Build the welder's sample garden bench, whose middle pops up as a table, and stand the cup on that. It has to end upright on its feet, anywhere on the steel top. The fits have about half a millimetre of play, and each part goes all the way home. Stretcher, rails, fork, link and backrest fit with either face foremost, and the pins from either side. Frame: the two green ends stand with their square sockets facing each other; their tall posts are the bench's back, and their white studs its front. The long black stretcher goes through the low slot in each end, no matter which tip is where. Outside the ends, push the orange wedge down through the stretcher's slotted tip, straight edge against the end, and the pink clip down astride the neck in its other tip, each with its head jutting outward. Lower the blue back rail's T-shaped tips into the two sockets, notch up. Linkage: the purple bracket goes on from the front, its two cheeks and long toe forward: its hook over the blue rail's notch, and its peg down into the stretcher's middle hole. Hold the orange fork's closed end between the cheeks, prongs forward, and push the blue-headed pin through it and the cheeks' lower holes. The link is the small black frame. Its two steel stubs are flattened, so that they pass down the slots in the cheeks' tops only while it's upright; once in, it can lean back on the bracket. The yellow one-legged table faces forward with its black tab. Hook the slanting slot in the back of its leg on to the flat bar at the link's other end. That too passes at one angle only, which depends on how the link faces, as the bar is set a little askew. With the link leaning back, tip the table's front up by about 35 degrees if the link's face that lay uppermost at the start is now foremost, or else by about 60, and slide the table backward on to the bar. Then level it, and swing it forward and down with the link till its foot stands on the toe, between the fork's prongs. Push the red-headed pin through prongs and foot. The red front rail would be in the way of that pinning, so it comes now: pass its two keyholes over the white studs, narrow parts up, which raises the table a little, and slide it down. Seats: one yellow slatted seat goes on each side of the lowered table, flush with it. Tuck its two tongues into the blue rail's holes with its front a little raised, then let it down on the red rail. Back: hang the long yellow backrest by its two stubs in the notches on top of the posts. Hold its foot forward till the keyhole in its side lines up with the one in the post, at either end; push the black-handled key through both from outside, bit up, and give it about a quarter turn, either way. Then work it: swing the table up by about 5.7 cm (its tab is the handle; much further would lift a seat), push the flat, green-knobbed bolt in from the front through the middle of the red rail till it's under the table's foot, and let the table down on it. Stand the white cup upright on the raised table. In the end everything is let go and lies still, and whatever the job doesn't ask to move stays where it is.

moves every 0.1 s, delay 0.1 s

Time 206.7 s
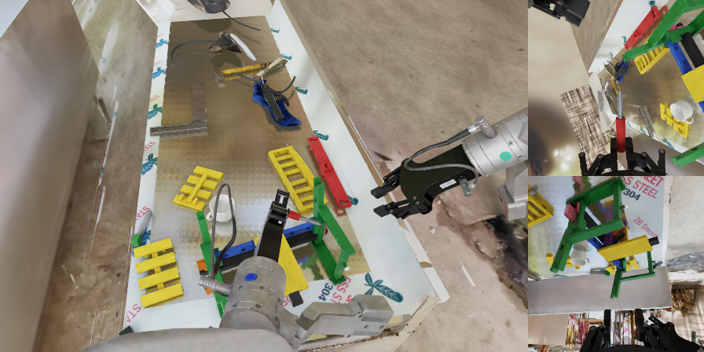C547 R543604334434574508491503400029e633571267 L504601326514537592473591468010e422557249

L491538471487484495490e536465484
L490551466482481494490e539473494
L489563462479479493490e543475496
L487570462477477493490e547478500
L486573465477476493490e546484505
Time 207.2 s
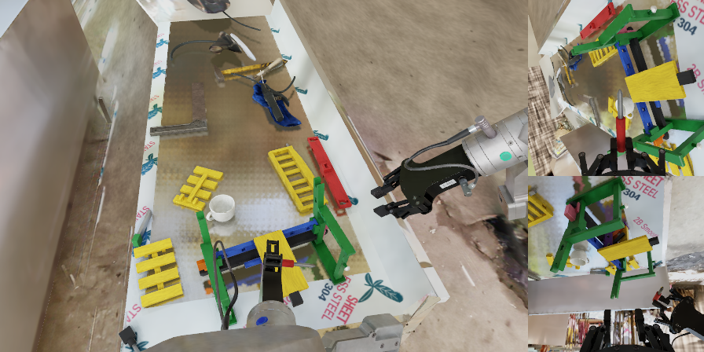C547 R543604334434574508491503400029e633571267 L501618315501555583489583445010e434546245

L487565475481479494490e538493512
L490552485486485496490
L493544491488488495490
L493541494489490496490
L491539508490492496490
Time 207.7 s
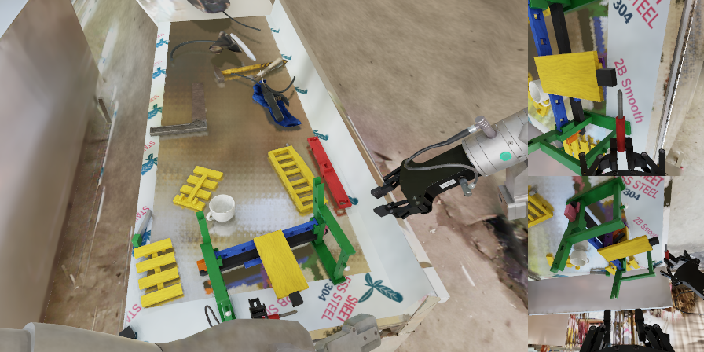C547 R543604334434574508491503400029e633571267 L496651302485581557522559422010e449545253

L489539520492493497490
L485531530495494498490
L483521536497497499490
L484513534
L487511530
